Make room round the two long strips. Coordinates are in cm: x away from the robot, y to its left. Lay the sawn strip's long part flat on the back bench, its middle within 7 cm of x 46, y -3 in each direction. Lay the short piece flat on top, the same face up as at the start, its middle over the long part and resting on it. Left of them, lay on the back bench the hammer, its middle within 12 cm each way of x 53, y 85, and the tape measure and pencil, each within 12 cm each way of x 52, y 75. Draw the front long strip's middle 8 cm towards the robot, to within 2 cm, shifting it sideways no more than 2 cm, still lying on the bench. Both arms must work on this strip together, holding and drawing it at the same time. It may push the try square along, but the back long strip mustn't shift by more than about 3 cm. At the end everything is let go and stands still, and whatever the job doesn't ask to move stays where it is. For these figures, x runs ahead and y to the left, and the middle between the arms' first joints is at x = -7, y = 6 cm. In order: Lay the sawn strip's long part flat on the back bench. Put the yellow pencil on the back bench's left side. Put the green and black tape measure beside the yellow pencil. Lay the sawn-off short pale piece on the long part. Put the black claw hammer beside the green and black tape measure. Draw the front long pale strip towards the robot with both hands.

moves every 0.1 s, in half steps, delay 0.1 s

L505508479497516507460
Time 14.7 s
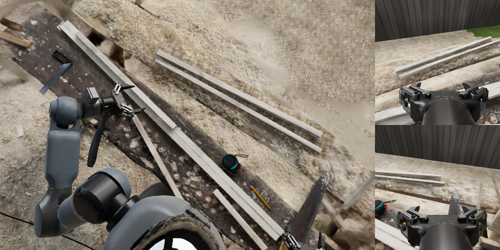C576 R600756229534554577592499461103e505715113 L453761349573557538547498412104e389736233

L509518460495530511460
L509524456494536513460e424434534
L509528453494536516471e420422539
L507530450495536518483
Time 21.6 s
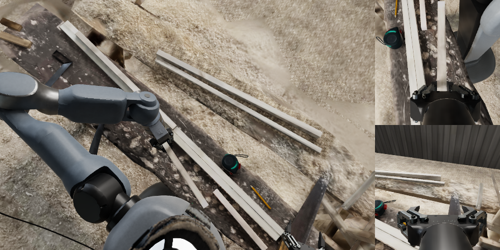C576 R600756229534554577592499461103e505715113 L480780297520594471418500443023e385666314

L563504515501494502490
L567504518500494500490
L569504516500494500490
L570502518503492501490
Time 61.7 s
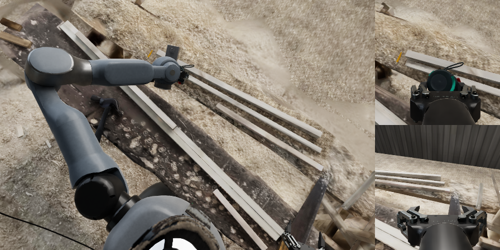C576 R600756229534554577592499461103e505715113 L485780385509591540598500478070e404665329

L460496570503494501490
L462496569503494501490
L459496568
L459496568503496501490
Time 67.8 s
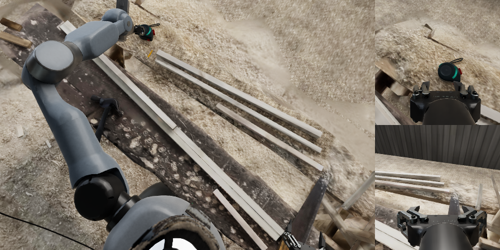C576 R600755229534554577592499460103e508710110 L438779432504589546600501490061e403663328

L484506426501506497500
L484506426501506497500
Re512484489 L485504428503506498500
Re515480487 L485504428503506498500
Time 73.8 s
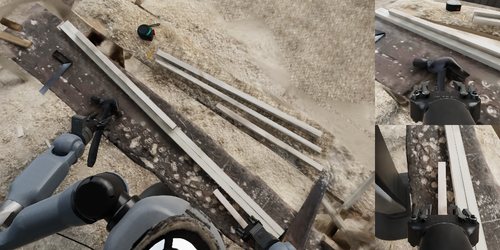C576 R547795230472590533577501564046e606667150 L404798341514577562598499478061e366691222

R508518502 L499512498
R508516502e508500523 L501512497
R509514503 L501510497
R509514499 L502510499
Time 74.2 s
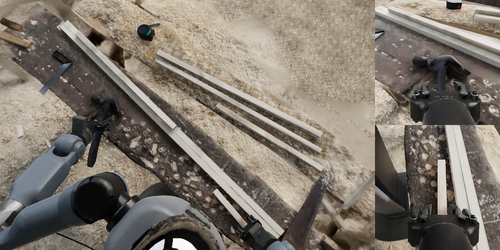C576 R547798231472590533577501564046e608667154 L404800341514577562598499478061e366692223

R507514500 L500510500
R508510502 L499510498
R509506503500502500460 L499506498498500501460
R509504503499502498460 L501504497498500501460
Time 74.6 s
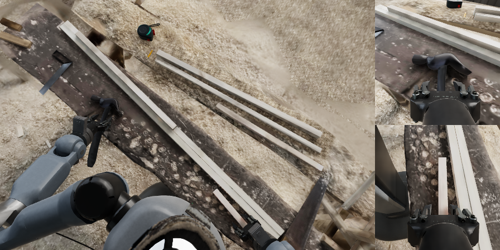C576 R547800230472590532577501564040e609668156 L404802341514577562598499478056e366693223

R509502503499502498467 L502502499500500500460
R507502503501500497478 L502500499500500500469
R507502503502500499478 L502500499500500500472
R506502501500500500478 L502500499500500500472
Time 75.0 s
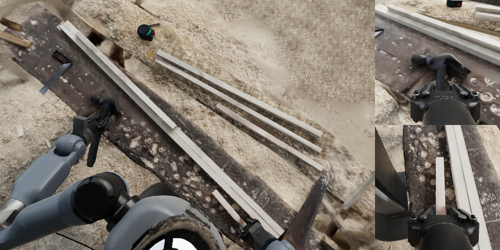C576 R547800231472590532577501563023e609668157 L404802341514578561598500478029e366693223

R507502500 L502500499500500500472
R508502502
R509502503
R509502503
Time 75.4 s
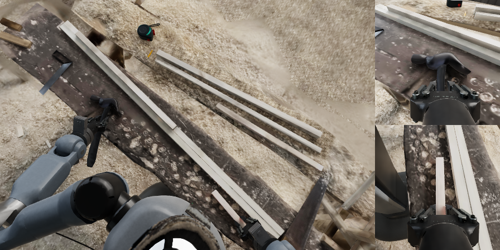C576 R547800230471590532577502564023e609668157 L404802341514578561598500479029e366693223

R509502503
R509502503
R508502502
R508502502
R506502501
R504502499
R504502499
R504502499
R504502499
R504502499
R504502499
R503502501
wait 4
L500470500
L500440500
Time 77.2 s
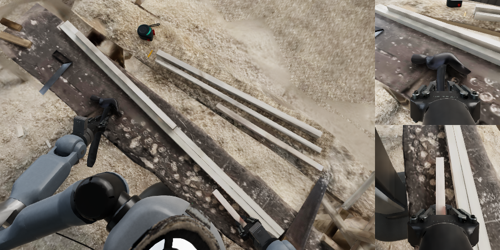C576 R548800231472590533577501563023e609668156 L404801340514578561598499479029e366692223

L498418511
L503416522
L503420527503498501490
L502428528
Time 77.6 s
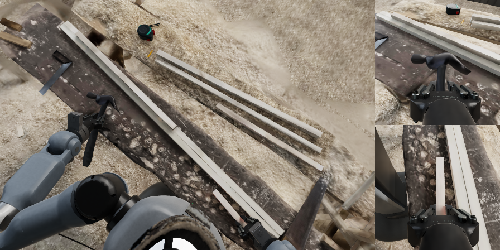C576 R548800231472590533577501563023e609668156 L404788340514579560598499479030e365686221

L503448548506494501490
L506466566504490502490e478500561
L511474582504492499490e473500586
L505484583504492502490
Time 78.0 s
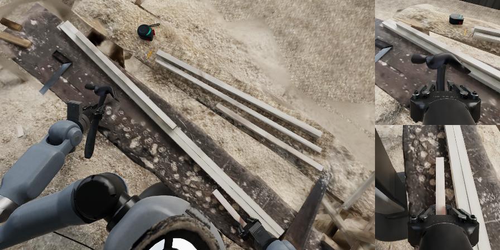C576 R548800231472590533577501563023e609668156 L407780349511579561599498484030e363685227

L496494580502488503490
L504494582503488501490e489510587
L506494580503490501490e488496593
L501494581504490502490
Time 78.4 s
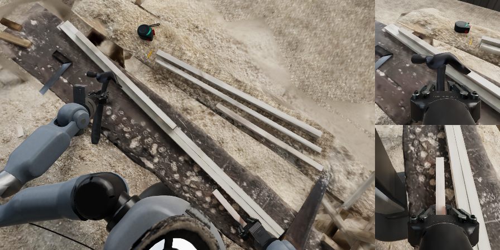C576 R548800231472590533577501563023e608668156 L408780364506579562600499491030e360689243

R502472499 L498494569503490501490
R503442501 L501492562503492501490e500496565
R487420506 L500492558503492501490e500488565
R481446508 L497492538504496502490
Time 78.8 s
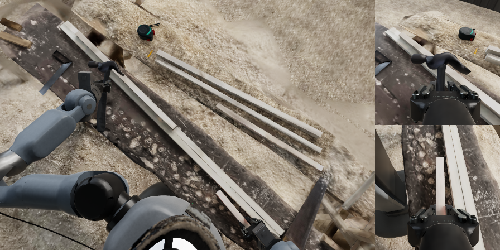C576 R551794230473591531578501563023e606666149 L410780376503579562600499497030e360689258

R488450522 L495494542504494502490
R498442530501494502490 L499494556501490502490
R500442536504494502490 L501488559503492501490
R506462549503494501490 L502488564504492499490e511490560
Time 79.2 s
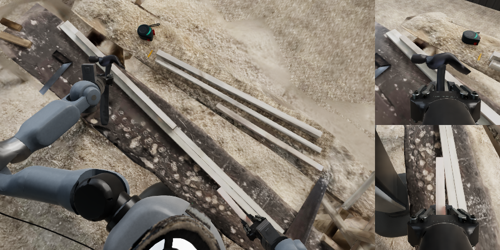C576 R551784234473591531577501564023e602664143 L411780384500579562600500501030e361689268

R511480560501492502490e540454589 L499494570503488501490e516486574
R524492568502490499490e540456603 L502488585504490502490
R529500565502492499490 L502488585504488502490
R526500564503492501490 L498490583504488502490
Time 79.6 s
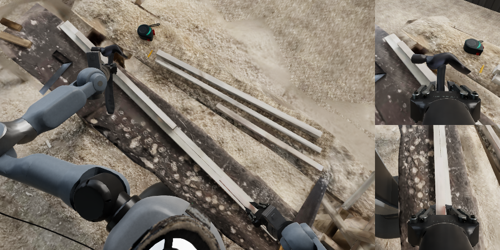C576 R555781246471591531574501567023e608658157 L413780396496579562600499508030e365686283

R525502563500492500490 L501488584504488502490
R526502564500492500490e514482582 L499488585503488501490
R525502565500490500490 L500486587504488502490
R528502563500492500490 L496486587504488502490
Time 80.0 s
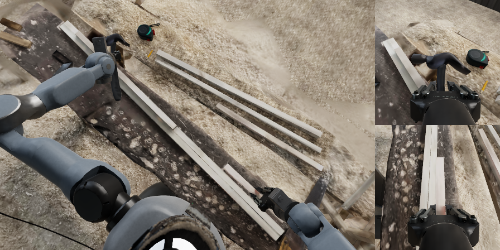C576 R561781259469591529570500572023e611654173 L415781410491579561599499515030e373678300

R527500566501492502490 L497484586504490502490
R526502564501492502490 L495486585505488504490
R527502566500492500490 L495488585505488504490
R526502564500492500490 L497488586504488502490
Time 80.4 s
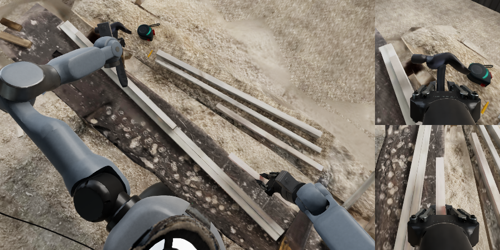C576 R567782272468591528566500575023e612653187 L417781425487579560597499523030e389666318

R526500567500492500490 L496484587504488502490
R527502566500494500490 L500486589504488502490
R527500569501494502490e496518551 L501492588504488502490
R527502566501492502490e496520551 L499510580507490503490
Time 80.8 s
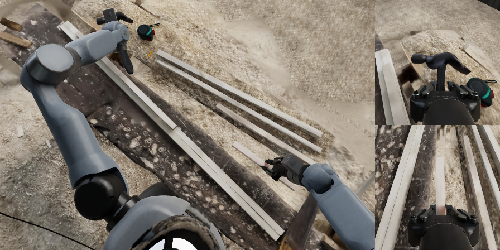C576 R573783285467591526562500579023e611654199 L418782439482579558595500530030e405665329

R527502566500492500490 L496522573507490503490e559562528
R515500540 L490512546504494502490e524552510
R512498535501496502490 L487514528504496499490
R510502532 L488524518
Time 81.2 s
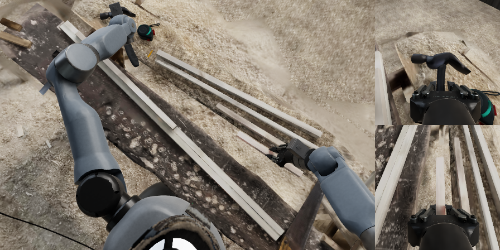C576 R578783296466591524558500581023e610657208 L419787449479579558594500534030e416674334

R511500538500496500490 L492530513
R505498526 L497512517e504532499
R499498517 L494506516e498530497
R496500508 L491508511
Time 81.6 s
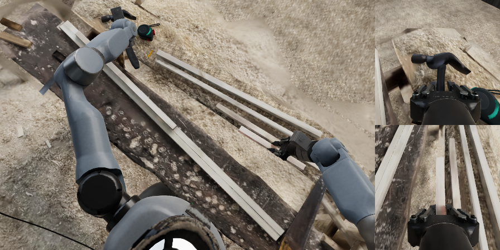C576 R581783302466591524557500582023e608658213 L420794450479578558594500534030e418680335

R494500506 L489506509
R493498504 L496502512
R493498504501496502490 L499498513
R491498504 L494498513
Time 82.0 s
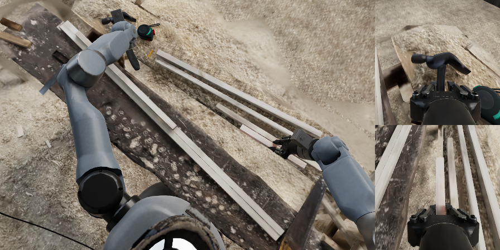C576 R582783303466591524557500582023e608659214 L419798449479579558594500534030e419683335

R492498503 L494496513
R492498503 L494496513
R492498503 L496496512
R491498501 L495494511503498501524e498512497
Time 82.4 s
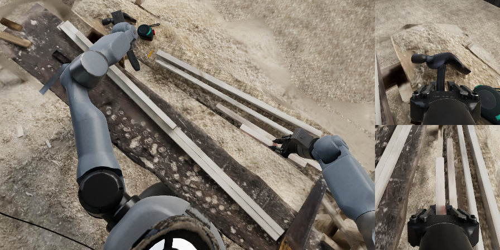C576 R583783304466591524556500583023e608659215 L419800450479578559594500534030e420685335

R490498499 L497492509503498501524e495510496
R490498499 L497494507502496499521
R490498499 L492496503500498500507
R492500498 L495496503
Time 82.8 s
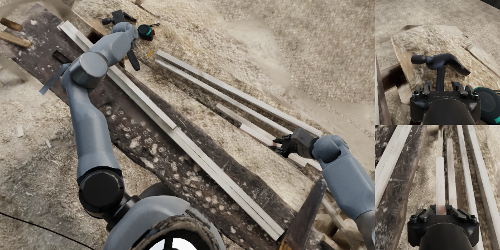C576 R582783304465591524556500583023e608659215 L419799451478578559594500535052e420686335

R492500498 L498496504
R493500500 L496494505
R493498500 L496494505
R493498500 L498496504
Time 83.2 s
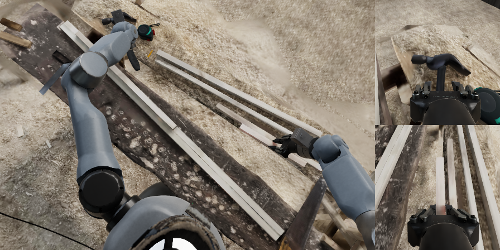C576 R582783304465591524556500583023e608659215 L419799451478578559594500535052e420686335

R494498499 L498496504
R494498499 L497496502
R494498499
R494498499
R494500499
R496500501
R494500499
R496500498
R496500498
R496500498
R496500498
R496500498
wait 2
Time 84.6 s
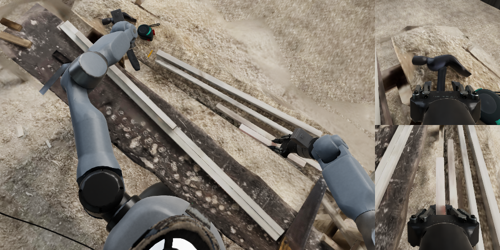C576 R582783304465591523555500583023e608660216 L418799451478578559594500535052e419685334

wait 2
R515508526 L503476498
R530514548 L504454495
R530510540 L505466497
R529512529 L511472491
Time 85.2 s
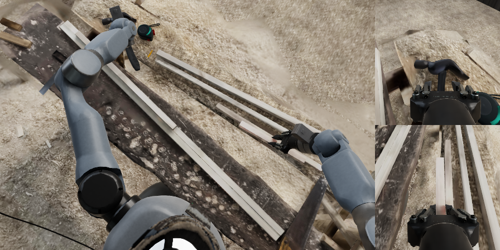C576 R584785310464590523555500584023e606662220 L418792451478577559593499536052e415681334

R522516526 L510466486
R519516525 L509464489
R516514516 L510476486
R510514508 L510482486
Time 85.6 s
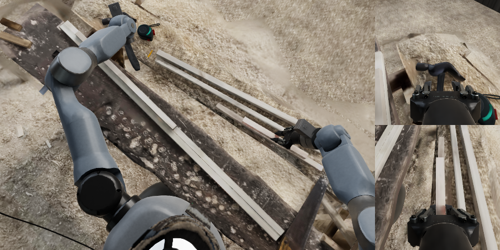C576 R587787313464590523555500584023e605665224 L419786449478578559593499536052e411677333

R505514504 L507484488
R505512504 L506488491
R505510504 L504492492
R505508504 L503494493
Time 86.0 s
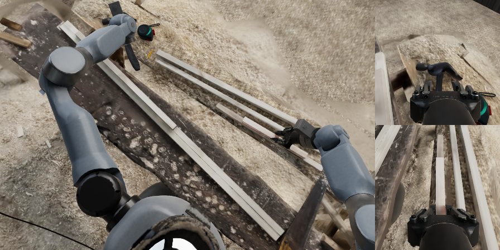C576 R587790314464590523555501583023e605667225 L421782447478578559594499535052e409674331

R504508502 L503494493
R506508501 L503492493
R506508501 L503492493
R507506503 L501496494
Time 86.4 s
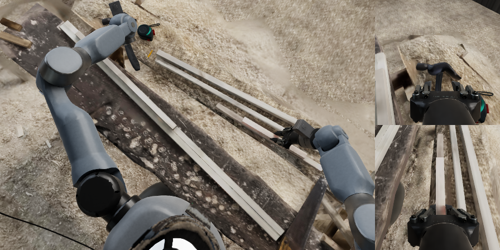C576 R587791314464590523555501583023e604668225 L421780446478578559594499535052e407673331

R507504503500500500521
R506504501500500500521
R506502501499500498518
R504502502499500498506
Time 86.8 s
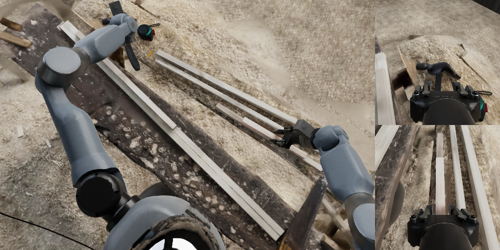C576 R587791314464590523555501583040e604668225 L422780446478578559594499535052e407673330

R504502502
R507502500
R507502500
R506502501
R506502501
R506502501
R506502501
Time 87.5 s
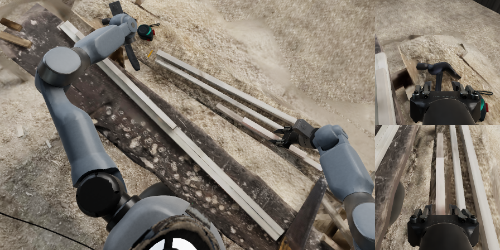C576 R587791314464590523555501584043e604668226 L422780446478578559594499535052e407673330

R504502499
hold
hold
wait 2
L514500474500514500485
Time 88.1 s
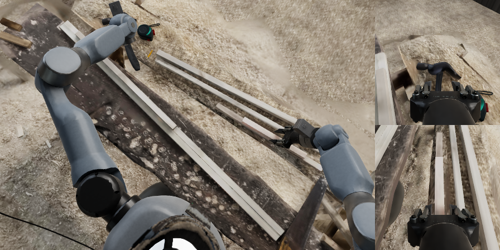C576 R588792314464591523555501583043e604669226 L422780446478578559594499535052e404672329

L528500448500530500485
L538506431496536498490
L547506430496536498500
L548502432496536498500
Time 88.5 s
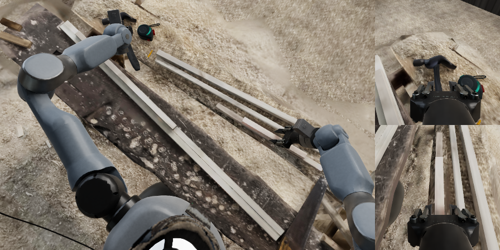C576 R588792314464591523555501583043e604669226 L425780436490578562599501516038e395671323

L544504429496536498500
L544502432498536497500
L544502432497536499500
L541502432497536499500
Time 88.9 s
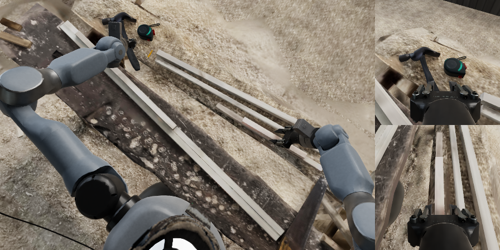C576 R588792314464591523555501583043e604669226 L434780421508579561599501486038e383672313

L544500432498536497500
L538500434498534497500
L541496436497536499500
L541496436497536499500
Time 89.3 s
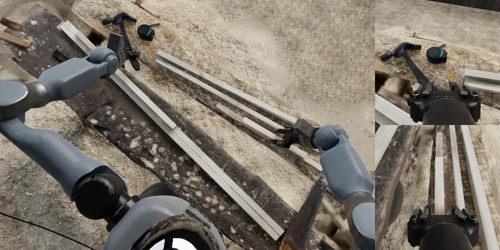C576 R588792314464591523555501583043e604669226 L440781409522580556593500464038e376673305

L540496437499534498500
L534498436499534498500
L536498435497536499500
R496472491 L531498446498530501500
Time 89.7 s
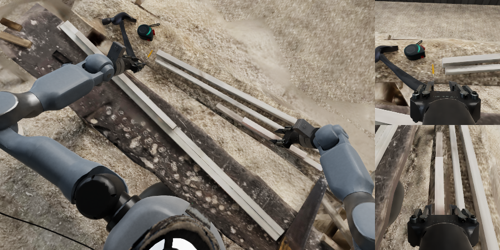C576 R588792314464591523555501583043e604668225 L448781396536580548580500440038e371675298

R493442483501502502500 L526498453500524500500
R491426482 L525498454499524498500
R479446461502502503500 L528498448498528501500
R469462444 L531498443498532501500
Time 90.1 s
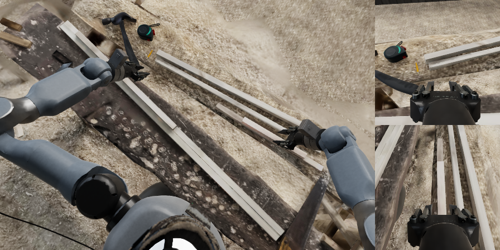C576 R588780310465590525557499582043e607661217 L454780384545581538565500424038e369675294

R465484430501502504500 L536498435499534498500
R465494430502504506500 L533498437500534500500
R464502425501504504500 L533498434498536501500
R465502427501502504500 L535496438498536501500
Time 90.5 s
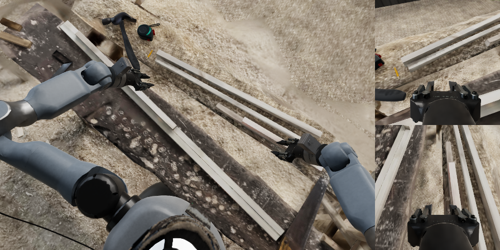C576 R584778298464589527560500580043e610656206 L460781372552581527546500411038e368674292

R462498429502502506500 L533498437498534501500
R468498427502504503500e509502424 L534498436500536500500
R465500427502504503500 L536498435500536500500
R462498429502502506500 L536498435498534501500
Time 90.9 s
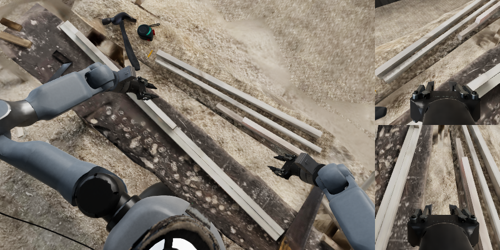C576 R580779283464588529563500578043e612656191 L466781358556582512521500402038e368673293

R465498430501502504500 L537498437498536501500
R469498432502504503500 L537498437500536500500
R465498430503504505500 L534498436500536500500
R465498430503504505500 L535498433500536500500
